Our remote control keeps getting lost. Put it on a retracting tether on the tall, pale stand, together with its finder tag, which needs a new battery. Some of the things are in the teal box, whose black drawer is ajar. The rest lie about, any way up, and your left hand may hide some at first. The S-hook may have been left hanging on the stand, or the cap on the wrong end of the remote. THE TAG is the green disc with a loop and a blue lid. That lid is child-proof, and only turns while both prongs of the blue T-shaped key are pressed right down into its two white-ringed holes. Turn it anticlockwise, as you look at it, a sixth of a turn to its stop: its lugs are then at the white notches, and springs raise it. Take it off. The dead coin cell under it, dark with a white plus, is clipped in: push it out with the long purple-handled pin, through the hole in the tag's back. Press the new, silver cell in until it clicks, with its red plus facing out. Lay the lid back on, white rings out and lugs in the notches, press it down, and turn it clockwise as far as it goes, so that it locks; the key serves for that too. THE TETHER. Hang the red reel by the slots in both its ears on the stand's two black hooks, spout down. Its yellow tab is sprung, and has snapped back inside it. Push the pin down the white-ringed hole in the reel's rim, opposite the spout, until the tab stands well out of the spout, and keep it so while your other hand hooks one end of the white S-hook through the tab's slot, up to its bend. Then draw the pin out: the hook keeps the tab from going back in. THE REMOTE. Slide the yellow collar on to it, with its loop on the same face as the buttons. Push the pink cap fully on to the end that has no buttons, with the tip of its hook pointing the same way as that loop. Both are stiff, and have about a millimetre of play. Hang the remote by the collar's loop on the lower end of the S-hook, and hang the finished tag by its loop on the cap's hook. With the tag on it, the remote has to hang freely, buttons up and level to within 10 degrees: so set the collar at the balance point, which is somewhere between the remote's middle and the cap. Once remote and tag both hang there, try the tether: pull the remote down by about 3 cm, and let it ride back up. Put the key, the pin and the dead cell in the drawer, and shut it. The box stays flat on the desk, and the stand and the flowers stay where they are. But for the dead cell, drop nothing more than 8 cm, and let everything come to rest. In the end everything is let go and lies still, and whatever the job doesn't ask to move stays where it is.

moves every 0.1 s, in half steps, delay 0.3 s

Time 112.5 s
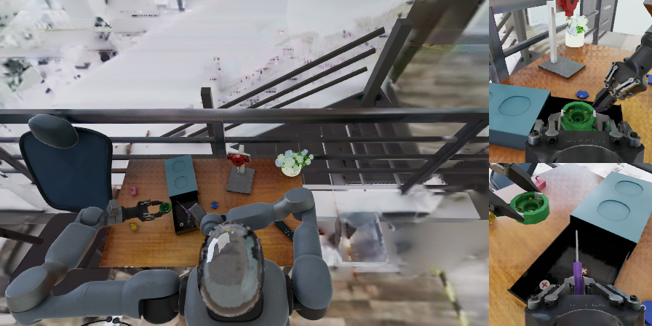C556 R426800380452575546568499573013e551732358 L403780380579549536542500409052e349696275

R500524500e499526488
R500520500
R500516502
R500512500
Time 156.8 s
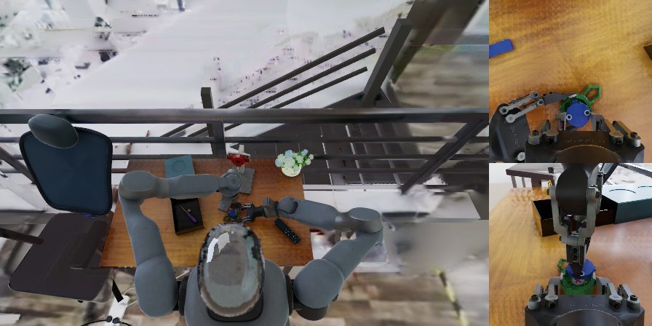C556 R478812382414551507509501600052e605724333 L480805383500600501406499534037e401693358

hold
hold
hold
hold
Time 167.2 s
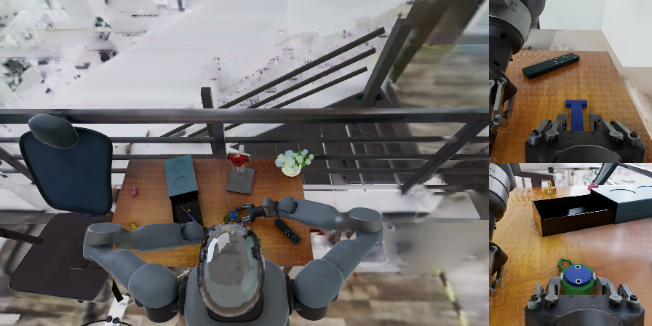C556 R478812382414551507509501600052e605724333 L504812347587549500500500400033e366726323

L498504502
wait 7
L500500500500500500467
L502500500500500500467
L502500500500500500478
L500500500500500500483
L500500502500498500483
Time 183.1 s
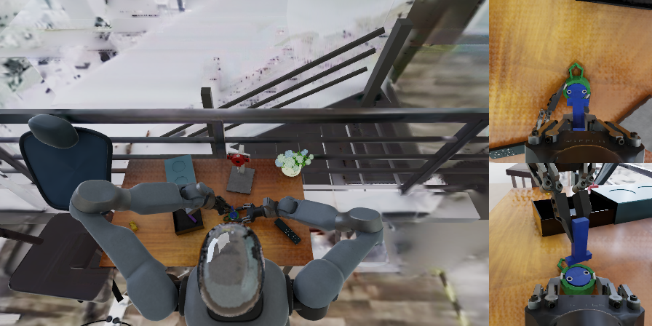C556 R478812382414551507509501600052e605724333 L480794381546587517464501593018e379675338

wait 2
R522480498 L492498501492490497490
R545460494 L483496504484478494490
R545458496500502500500 L481496510486478497490
R544472484500508500500 L481496512488480497490
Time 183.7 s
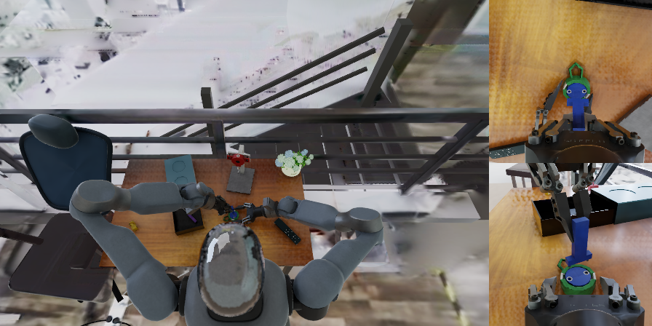C556 R479812382414551507509501600065e606724332 L480794381546587517463502593018e378675338

R553484471500514498500 L481496510488480497490
R564494464498516498500e548484424 L477496512486478497490
R533496471498508500500e527496450 L485498509492486497490
R533498475498510498500 L485498511494486497490e500486496
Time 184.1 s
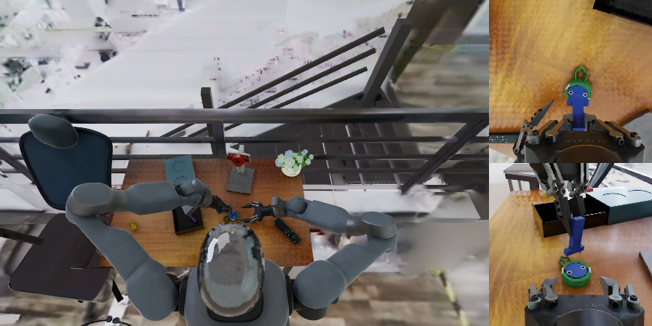C556 R489806381415551512514501599065e613718325 L477793382547587514450513586018e376676336

R547494472498516498500 L483496506488482497490e502484496
R566500462496518496500 L479496510486478497490
R537502469496510498500 L483500510492486499490
R535498471498510500500 L483500508492486499490
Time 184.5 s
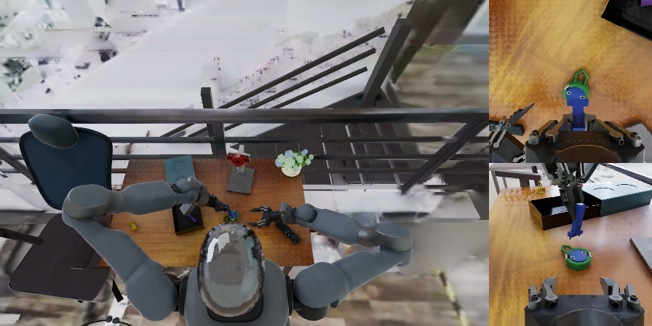C556 R500805376418553519523501597065e619715313 L475792383548587513441521578018e374675334

R549498469498516498500 L481498508488482497490
R564504462496518496500 L477498510486478497490e499486494
R535500471498510498500 L483500508492486499490e506480499
R537498473498512498500 L483500510494486499490
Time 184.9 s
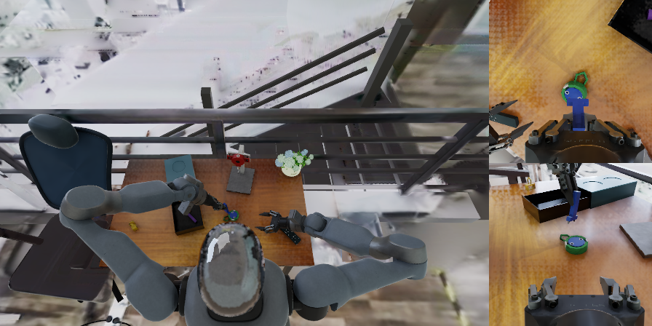C556 R510805371421555527534502594065e624711302 L472791384548587511433529568018e373675333

R549498469498516498500 L481498508488480497490
R562502462498518498500 L477500510486478497490
R537500473498510498500 L483500508492486499490
R539500474498510498500 L483500508492486499490e506482499
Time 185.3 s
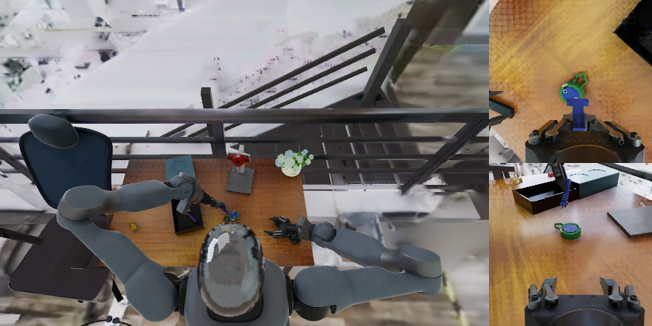C556 R521805366426558535544502590065e627705291 L469790384549586511426535557018e373673331

R549498471498516498500 L481500506488482497490e508480499
R566504464496520496500 L477500512486480497490
R535500473498510498500 L483500508492486497490
R537500475498510498500 L481500508492486499490
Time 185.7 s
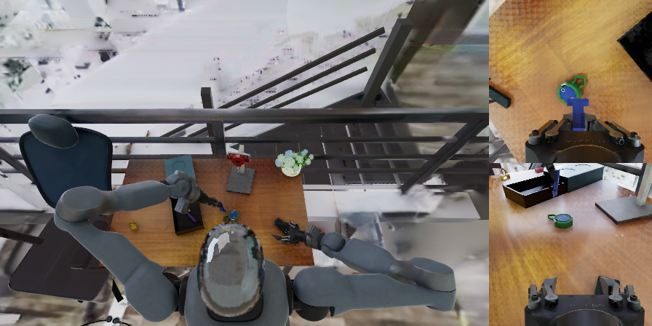C556 R530805362430559540551501586065e629700282 L467790385550586510421540546018e372672330

R551498471498516498500 L481500506488480497490e502488498
R566502464496520498500 L477500510486478497490e504486498
R537502475498512498500e495468485 L483502508492486499490
R538502478498512498500e495466493 L483502508492486499490
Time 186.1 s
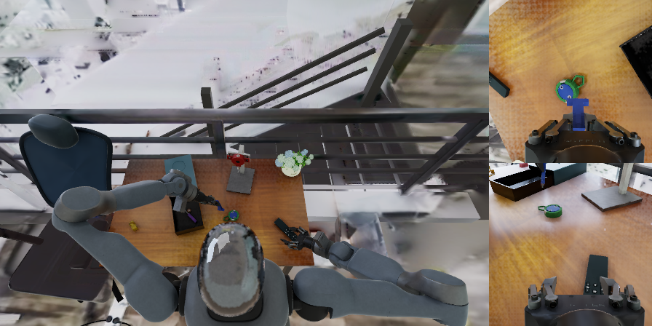C556 R542806356437561548561501579065e628693272 L463789386551585509417547532018e372671329

R549500469498514498500 L481502506488482497490
R566504462496518496500 L475502508486480497490
R541502476498512498500 L481502506490486499490e508486501
R511500489 L477500508488480499490e508486501
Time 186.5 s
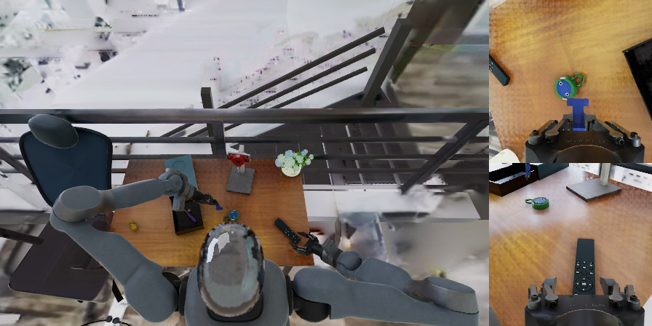C556 R551806351443563553568500573065e627687267 L461789387552585508416550520018e372669329

L473500511482472496490
L465502513478468494490
L465502513478468494490
L465502513478466496490
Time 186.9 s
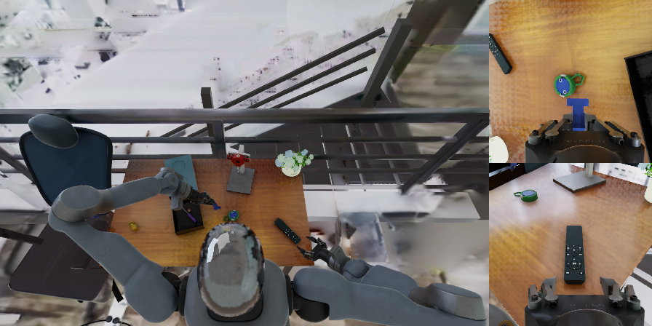C556 R560806347449564557574500567065e626682263 L457788388554584507416554500018e372668328

L467502511478466496490
L465504511478468494490
L465504511478468494490
L465504511478468496490
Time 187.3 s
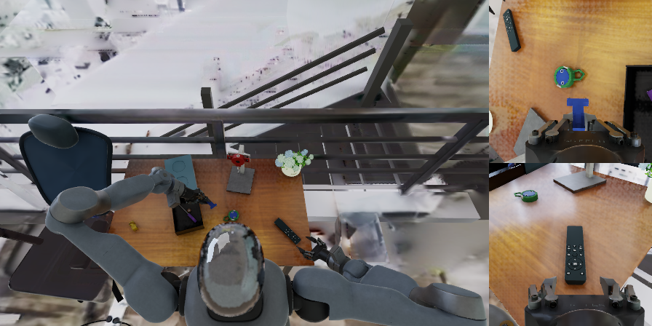C556 R560806346449564557574500567065e626682263 L452788390557582507422556471018e371668327

L467504511478468496490e485514487
L465504513480468496490e479520484
L467506513480466494490
L469506511478466494490
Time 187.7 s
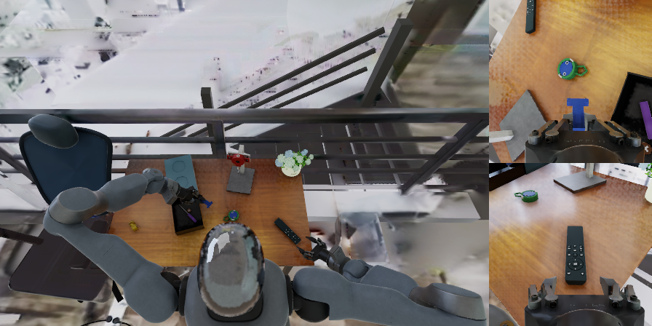C556 R560806346449564557574500567065e626682263 L446788392559581507435553445018e371668325

L465508509477466494490
L465508511478468494490e481522484
L463510510478468496490e478528482
L467508511478466494490
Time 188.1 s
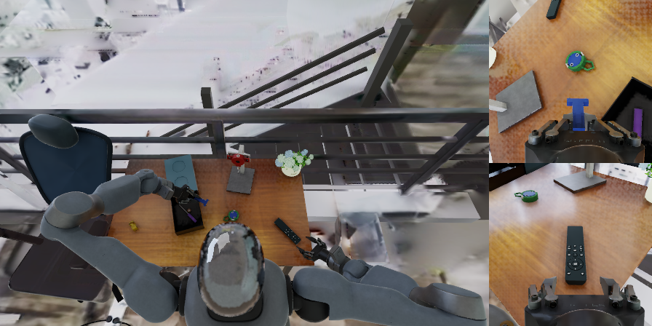C556 R560806346449564557574500567065e626682263 L440789394561579509453545424018e368670323

L469506511478468494490
L467510509478468494490
L465512509478466496490
L465512507476466496490
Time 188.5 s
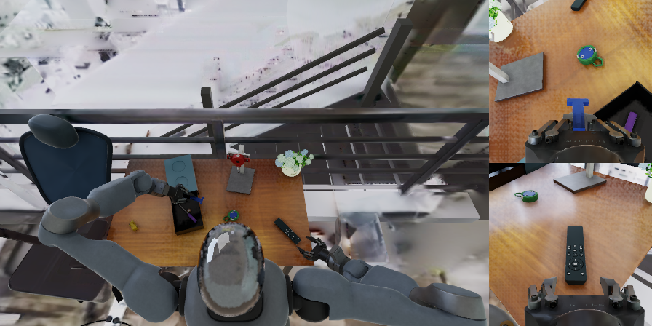C556 R560806346449564557574500567065e626682263 L434790396563577512475534409017e365674320

L467512507477468494490e485522487
L465516509478468494490e485526487
L467516509478466494490
L471532507480470494490
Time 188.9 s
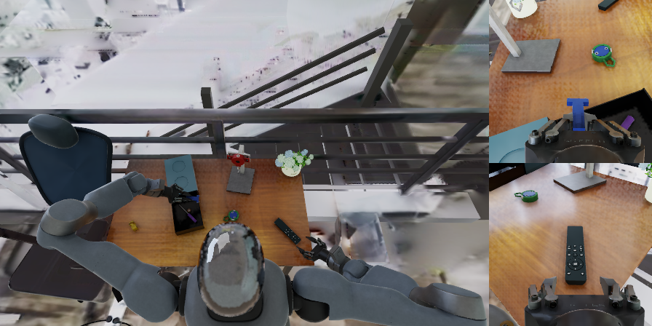C556 R560806346449564557574500567065e626682263 L429791397563576514497521402017e364675319

L475544506482476494490
L480538502488484499490
L490530503496494502490
L498528504
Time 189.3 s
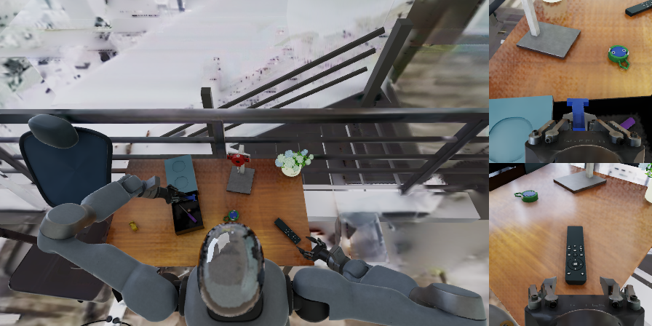C556 R560806346449564557574500567065e626682263 L423796399564575517522504402017e361680318

L498530500e499522508
L498524502e498522504
L498520502
L496518500
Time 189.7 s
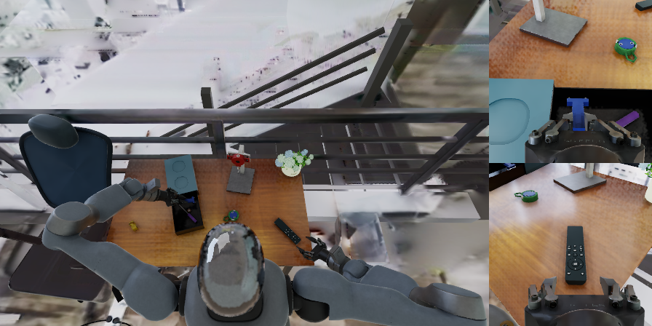C556 R560806346449564557574500567065e626682263 L421802399563576517526500404017e362682320

L498514500
L498512502
L500512502
L498514502
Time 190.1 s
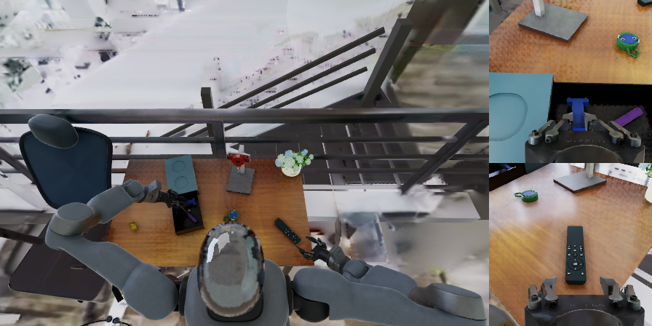C556 R560806346449564557574500567065e626682263 L421806399563576517527500404017e362686321

L498510502
L498504502
hold
hold
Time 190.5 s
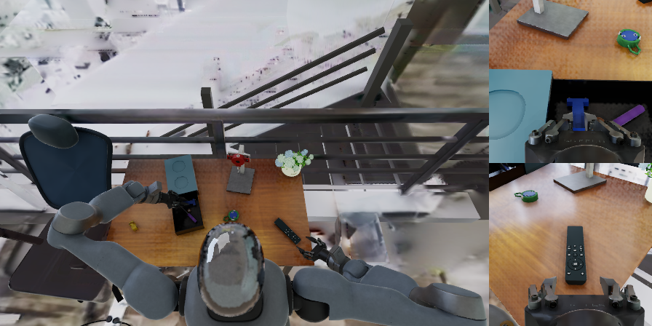C556 R560806346449564557574500567065e626682263 L421808399563576517526500404017e363686322

hold
L500502502500500500515
L500500502500500500515
L500500500500500500513
L500500500500500500505
hold
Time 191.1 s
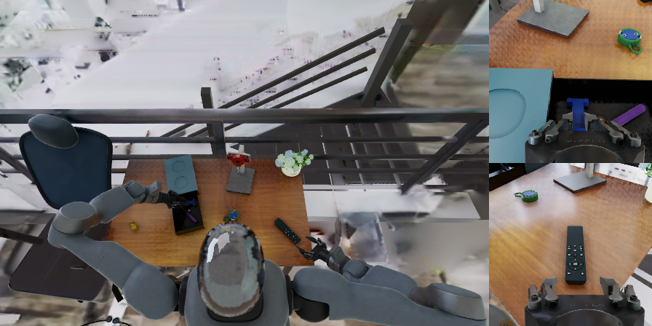C556 R560806346449564557574500567065e626682263 L421809399563576517527500404018e363687323

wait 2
L482474494
L465446491
L471428489500498498500
L487426487500496498500
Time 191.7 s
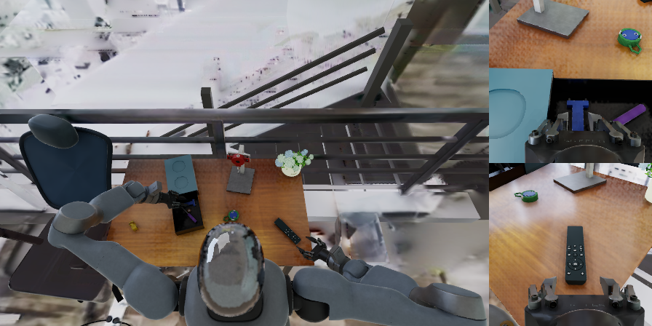C556 R560806346449564557574500567065e626682263 L421809399563576517526500404031e363687323

L507454469502482498500e457514401
L521484452504470496500e450546373
L537500433503466492500
L542498438505468492500
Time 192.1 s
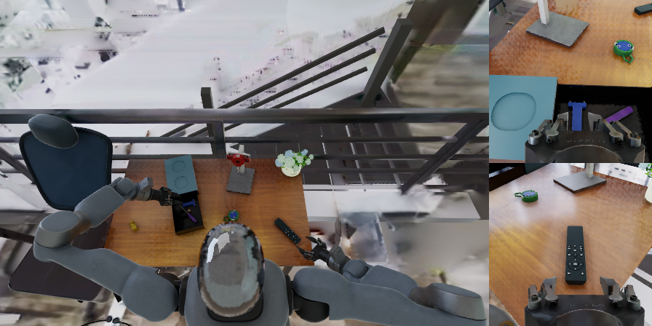C556 R560806346449564557574500567065e626682263 L415796398563576519528500404031e358683312

L542500436505468492500
L540500438505468492500
L540498440505468492500
L538496443505466492500e529560386
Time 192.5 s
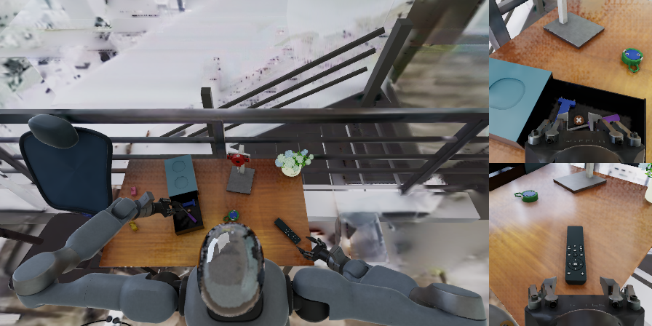C556 R560806346449564557574500567065e626682263 L417795388557574537552503414031e350695285

L538498441505466492500e532532401
L536502437503468494500
L534504435503468494500
L534502437503466494500
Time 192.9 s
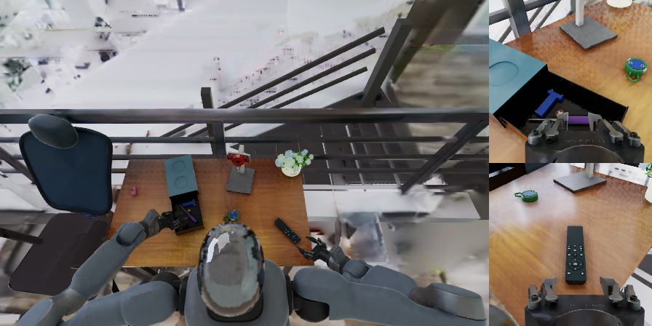C556 R560806346449564557574500567065e626682263 L422796376546570555575503433031e354715255

L536502437503466492500e532494437
L536502439505468492500e525486450
L531520447503474494500
L524530462501480494500
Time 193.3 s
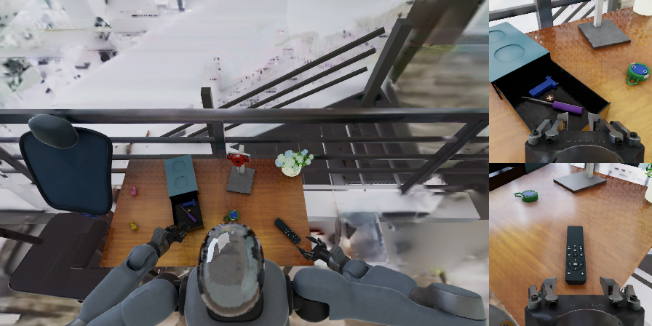C556 R560806346449564557574500567065e626682263 L426797364532566568589503455031e362720237

L516528479500486496500
L509526493500492498500
L502524500
L498522502
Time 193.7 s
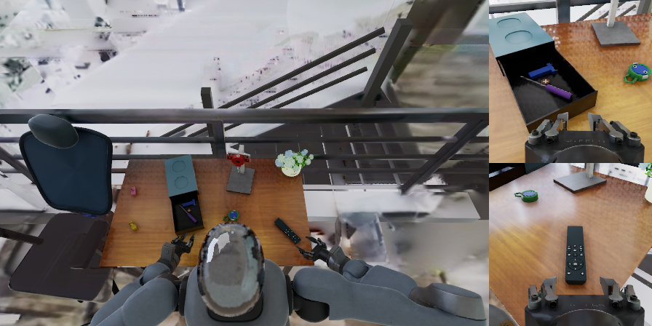C556 R560806346449564557574500567065e626682263 L430800355522564574596501471031e366720230

L498518502
L498516502
L498514502
L500514502
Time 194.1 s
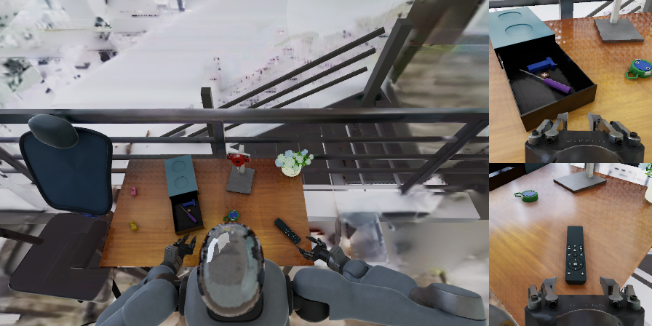C556 R560806346449564557574500567065e626682263 L432805355520564574597500474031e368724230

L502514502
L500512500
L500506500
hold
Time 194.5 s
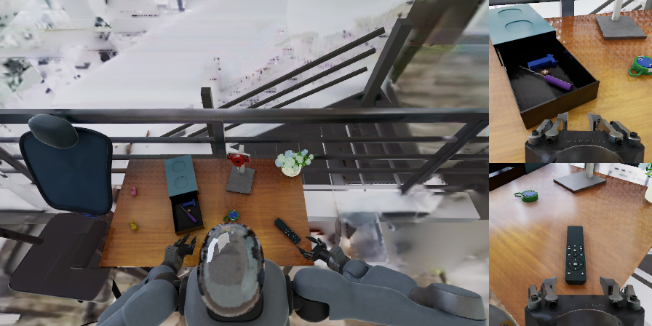C556 R560806346449564557574500567065e626682263 L431808355519564574597500475031e368726231

hold
L502502498
L502502498
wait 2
L497502514
L493502529
L488500539
L488500541
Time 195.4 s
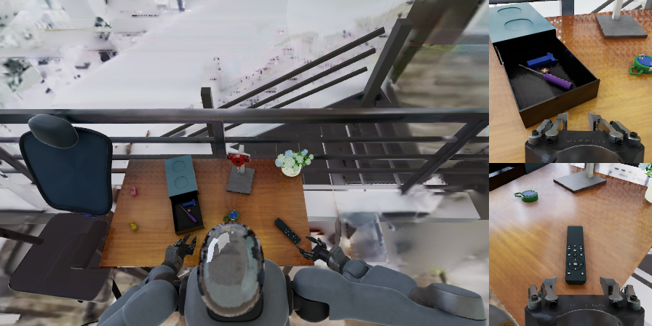C556 R560806346449564557574500567065e626682263 L431809356520564574597500475031e368727232

L485500555
L481500567
L485500547
L485500547
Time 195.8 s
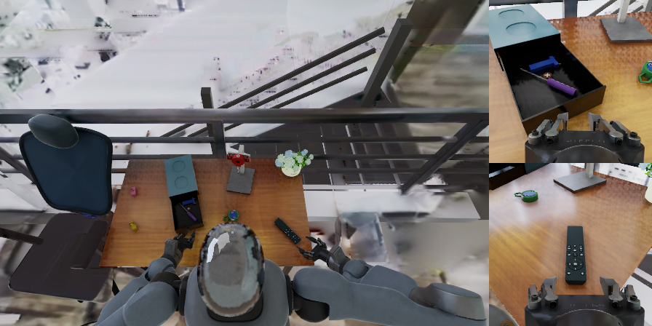C556 R560806346449564557574500567065e626682263 L430809362520564574597500475031e367731235

L484504557
L483498547
L483500547
L486504557
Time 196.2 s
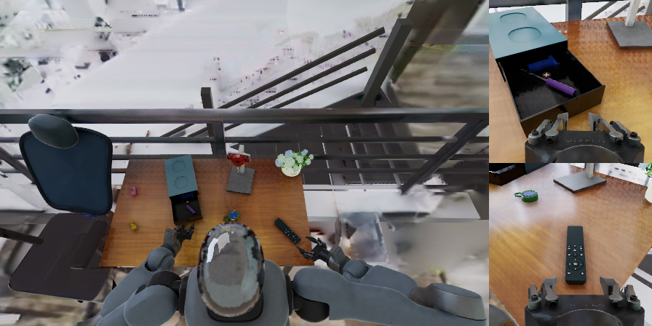C556 R560806346449564557574500567065e626682263 L427809374520564574597499474031e367738243

L483498547
L483500547
L487504553
L483498547
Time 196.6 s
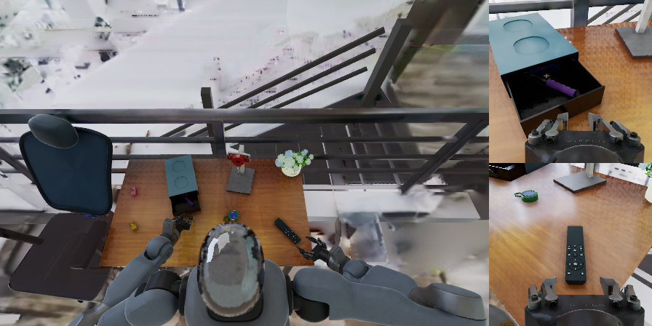C556 R560806346449564557574500567065e626682263 L424809385520564575597500474031e366744251

L488500537
L491504535
L488500537
L489502529
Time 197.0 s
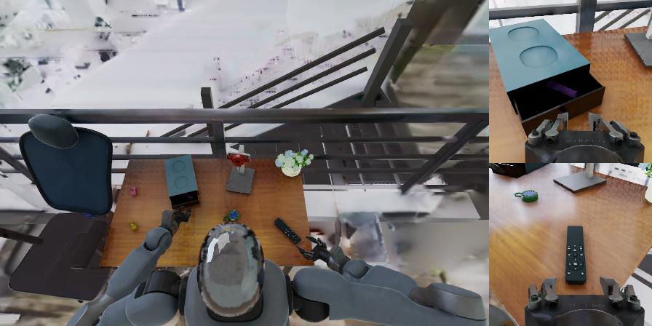C556 R560806346449564557574500567065e626682263 L421809394520564575597500474031e367748258

L492502519
L494502516
L497502514
L497500514
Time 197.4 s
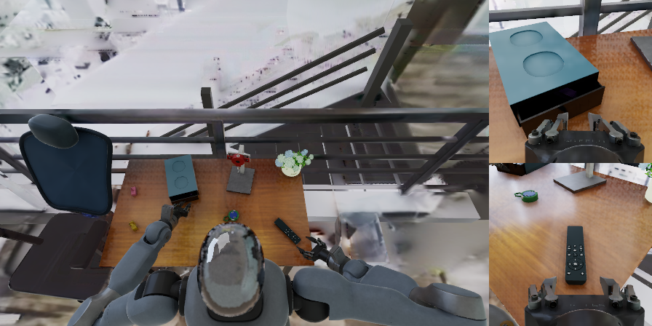C556 R560806346449564557574500567065e626682263 L420809400520564575597500474031e367750262

L495502512
L497502508
L497502506
L497502508
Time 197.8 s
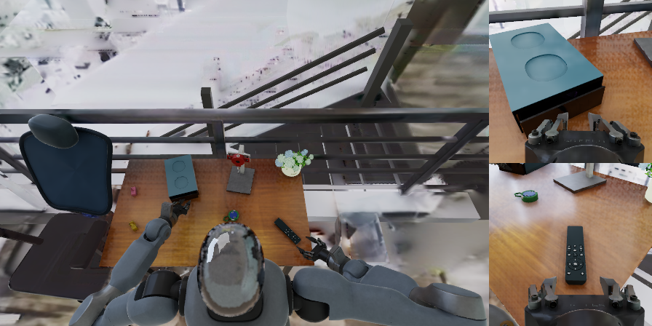C556 R560806346449564557574500567065e626682263 L419809403520564575597500474031e368751265

L495500510
L497500506
hold
hold
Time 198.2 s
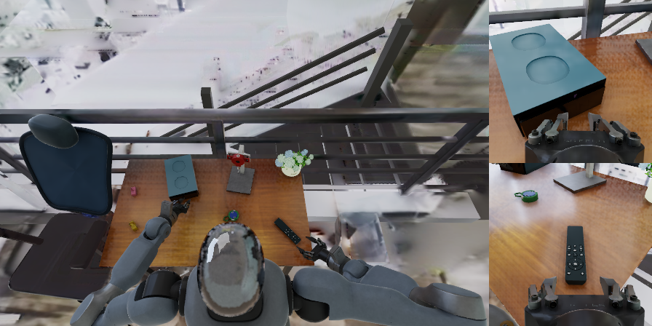C556 R560806346449564557574500567065e626682263 L419809404520564575597500474031e368752266

hold
L493476471500502498500
L489452443500504498500
L471450445500508500500
L458464460500510500500
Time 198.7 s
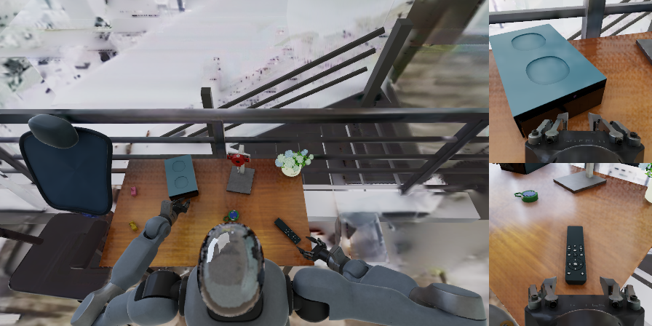C556 R560806346449564557574500567065e626682263 L418808404520564574597500474031e367750265

L439474468500508502500e454390479
L458486476e463408492
L456488476500506502500
L449484469500508500500
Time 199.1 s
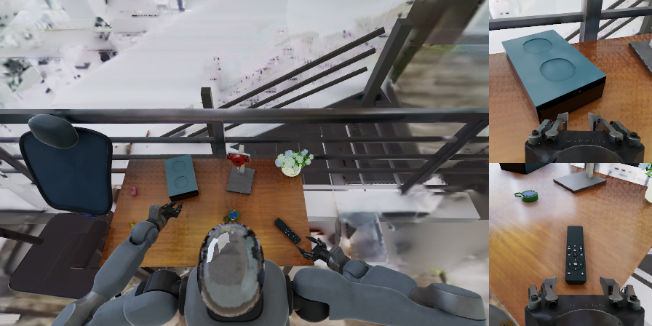C556 R560806346449564557574500567065e626682263 L411800395524563573595499470031e361737257

L433478469500506502500
L452486477e499466474
L452486477498504500500e498464478
L448482473498508500500
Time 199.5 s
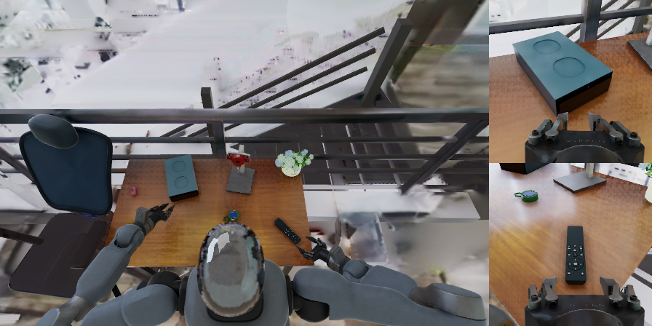C556 R560806346449564557574500567065e626682263 L401796390528563572593500464031e357724252

L430478471500506502500
L452486479
L452488479500504500500e502476484
L446486473500510500500e499470486
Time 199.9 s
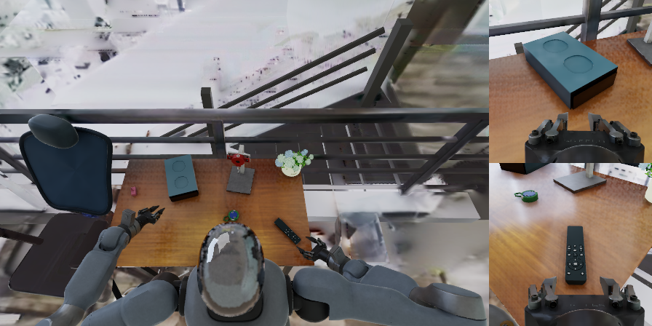C556 R560806346449564557574500567065e626682263 L391792385531564570592499460031e358719245

L427486469500510502500
L448492479500506500500
L446494479500506500500
L442492472500512500500
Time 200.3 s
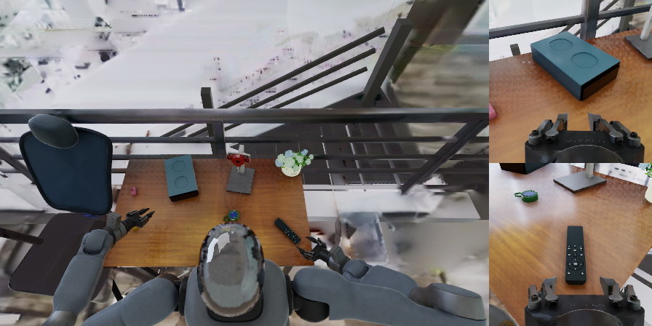C556 R560806346449564557574500567065e626682263 L381788380535564569589499455031e359715241

L424492471500512502500
L444496478500506502500e493478505
L446500481500508502500e488476515
L444506472498518500500
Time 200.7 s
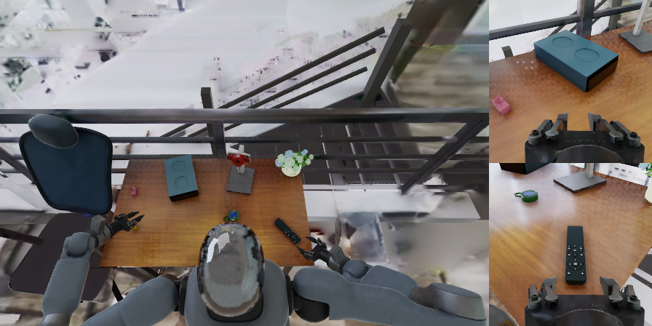C556 R560806346449564557574500567065e626682263 L370786374541563566585499448031e359714240

L424510471500518502500
L442508480500510502500
L452528481498514500500
L458542482500524500500
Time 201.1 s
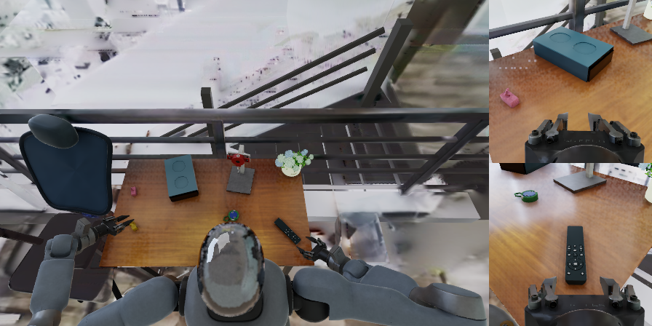C556 R560806346449564557574500567065e626682263 L360786370547563561579500439031e357710244

L446550481498522502500
L465550489498516502500e478470578
L484544498500512502500
L498542496498510502500
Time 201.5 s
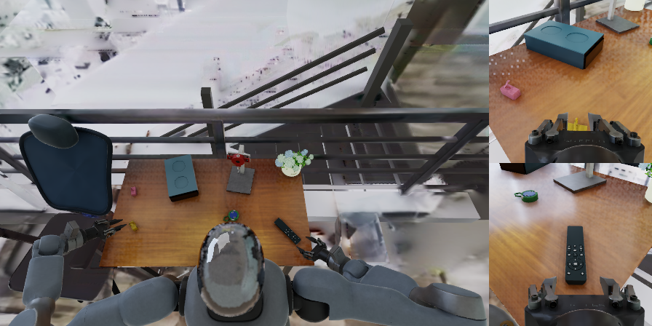C556 R560806346449564557574500567065e626682263 L352790366555563556571500430031e354708252

L498534496498506502500
L500526500498506502500
L500522500498506500500
L500518500
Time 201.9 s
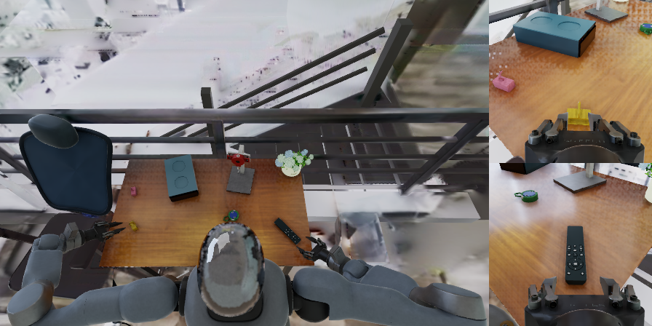C556 R560806346449564557574500567065e626682263 L349799366560563549563501423031e350703267

L499518494498504502500
L500516496
L502514502500504500500
L502514500500506500500
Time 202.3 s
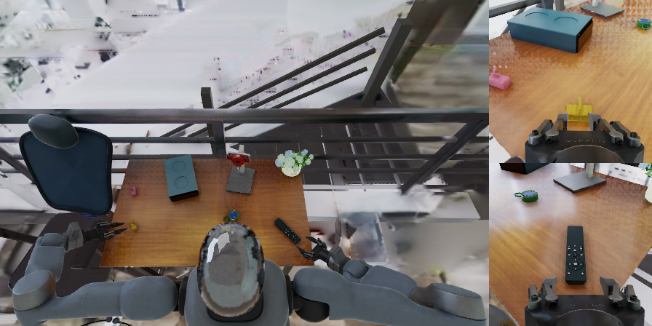C556 R560806346449564557574500567065e626682263 L349803366562563547561500420031e349701275

L498512496
L498508496
L500504496
hold
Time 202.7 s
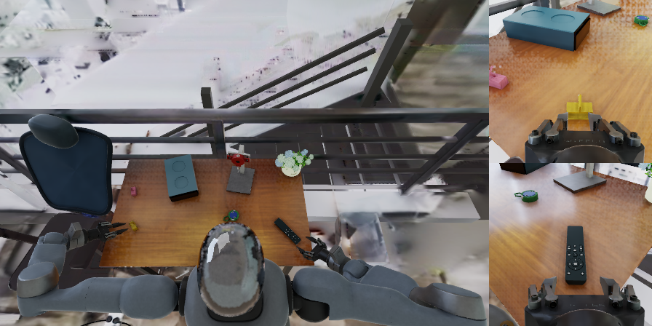C556 R560806346449564557574500567065e626682263 L349805367563563546558501419031e349699281

hold
hold
R500500500500500500485 L502500500500500500527
R500500500500500500485 L502500500500500500527
R500500500500500500489 L502500500500500500519
